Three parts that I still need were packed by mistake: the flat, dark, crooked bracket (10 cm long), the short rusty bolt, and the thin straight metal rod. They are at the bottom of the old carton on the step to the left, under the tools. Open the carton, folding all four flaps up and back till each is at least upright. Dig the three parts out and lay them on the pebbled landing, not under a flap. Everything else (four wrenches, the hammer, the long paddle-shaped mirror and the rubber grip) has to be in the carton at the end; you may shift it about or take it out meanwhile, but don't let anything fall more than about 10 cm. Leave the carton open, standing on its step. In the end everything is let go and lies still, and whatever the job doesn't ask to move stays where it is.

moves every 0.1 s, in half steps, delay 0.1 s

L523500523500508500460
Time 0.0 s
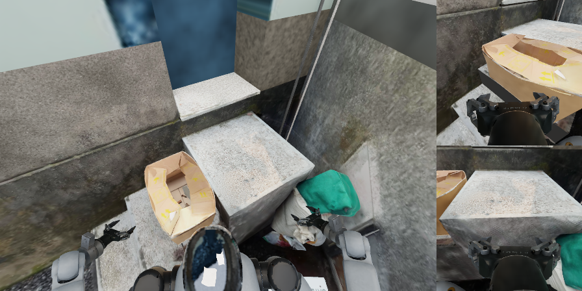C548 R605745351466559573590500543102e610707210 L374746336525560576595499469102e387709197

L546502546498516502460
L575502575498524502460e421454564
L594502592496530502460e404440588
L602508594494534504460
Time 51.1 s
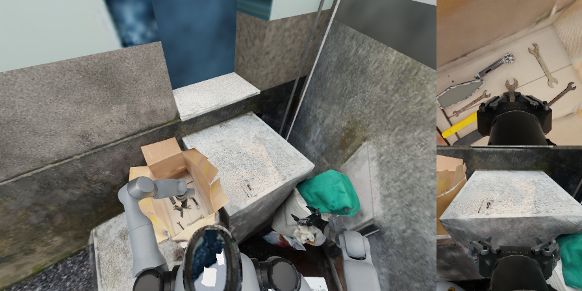C548 R605745351466559573590500543102e610707210 L435821386501600500503500400011e407671342

L537502486500556502490
L537502486498554500490e520500507
L537504486498554500490e512504505
L540512488500548498490
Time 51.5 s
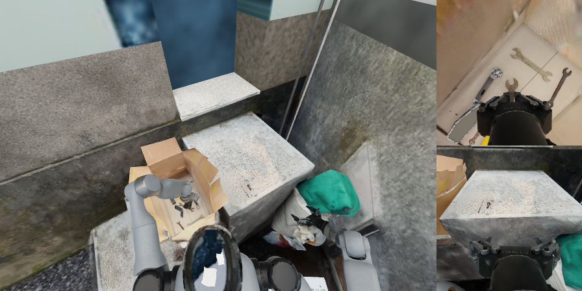C548 R605745351466559573590500543102e610707210 L442821385499600500463500407011e414670344

L537520486500544500490
L520534491498526500490
L506544494498508500490e488548507
L496530502500500500514e474540501
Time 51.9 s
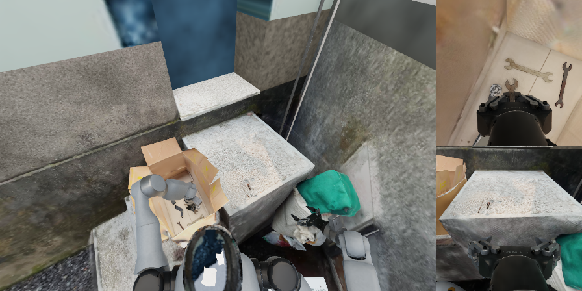C548 R605745351466559573590500543102e610707210 L448826383500600499441499419011e417672346

L504510502500498498512
L504498506502500500510
hold
hold
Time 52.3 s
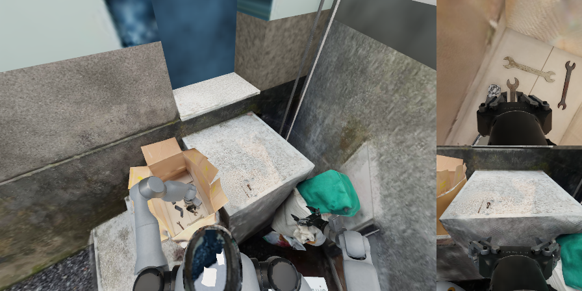C548 R605745351466559573590500543102e610707210 L448828383500600499442499419022e414676346

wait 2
L500472502
L498446502
L456446510500490500518
L414464510500482498518e428482467
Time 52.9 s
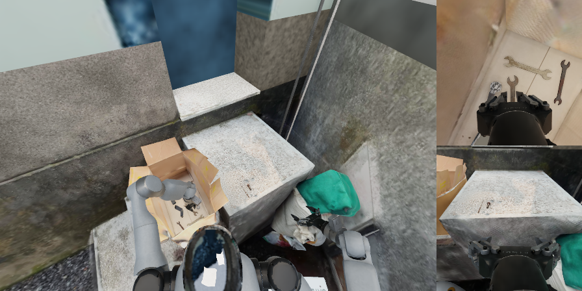C548 R605745351466559573590500543102e610707210 L447822383500600500442500419024e412672344

L386484513500480500513e420498466
L392494513500480500500
L423498513500484500500
L438498511500488502500
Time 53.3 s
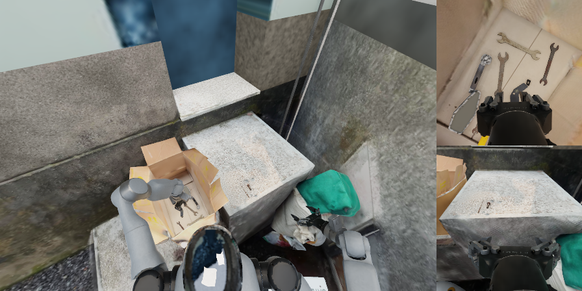C548 R605745351466559573590500543102e610707210 L427818386500600500453500412039e400670338

L472500505
L488500503
hold
hold
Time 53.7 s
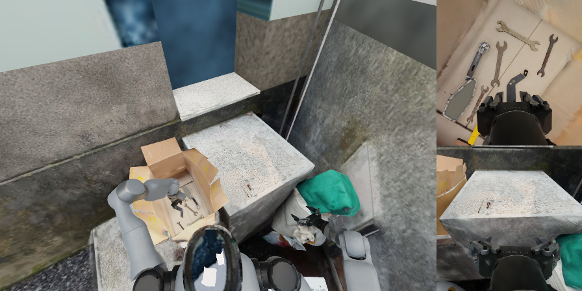C548 R605745351466559573590500543102e610707210 L422818387500600500456500410039e398671337

L500526498
L500550498500502498500
L500556494
L498548500
L500526504500500502460
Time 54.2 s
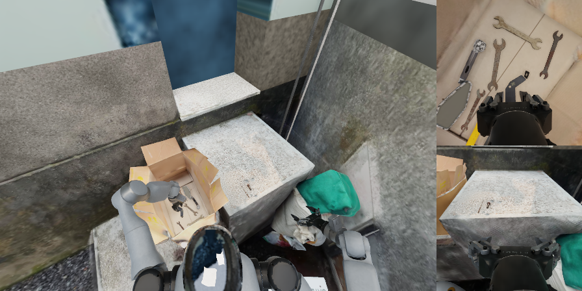C548 R605745351466559573590500543102e610707210 L422827386500600500456500410039e398676339

L500510502500500502460
L502500506502500500471
L502498504502500500475
L502500504502500498475
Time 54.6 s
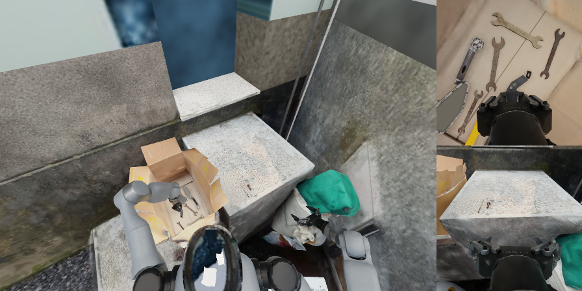C548 R605745351466559573590500543102e610707210 L421828386499600499456499410025e399678340

L502500502500500498475
hold
hold
hold
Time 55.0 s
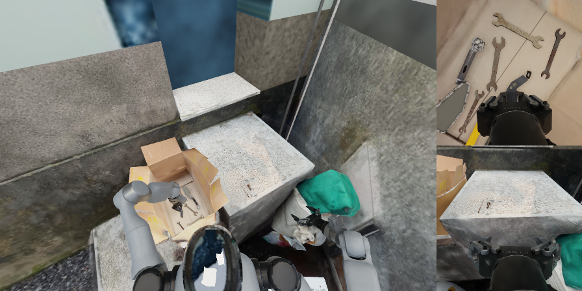C548 R605745351466559573590500543102e610707210 L422828386500600500455500410025e399677339

hold
L500470500
L500440500
L508400504502502500490
L514384497502504500490
L532376495502510498490
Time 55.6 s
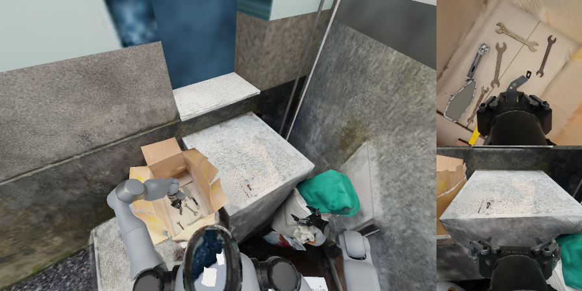C548 R605745351466559573590500543102e610707210 L423814387500600500455500411025e397668336

L546380490502512496490e480432455
L558380491504514496490e480440455
L558380493506516496490
L560380493504518496490
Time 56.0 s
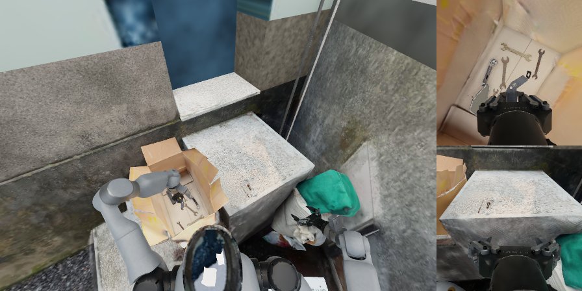C548 R605745351466559573590500543102e610707210 L431789386502600502448503415025e394653327

L558382493504516496490
L558380497506516496490
L558380495504516496490e496460462
L558380495504516496490e496466466
